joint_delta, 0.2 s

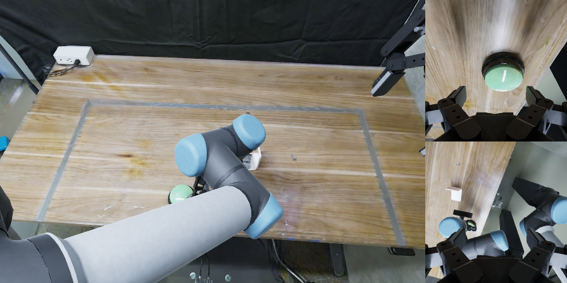R joints -207 -108 74 -50 -84 43, 311 -229 539, -4 13 -99, -94 -34 0, 85. L joints -230 -75 113 -102 -75 28, 410 69 81, -7 50 -86, -99 -14 0, 85. Camera 104 -12 794, 54 3 -84, 5 -100 0

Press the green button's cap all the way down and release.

R500500500500500500501 L505472552473498502501
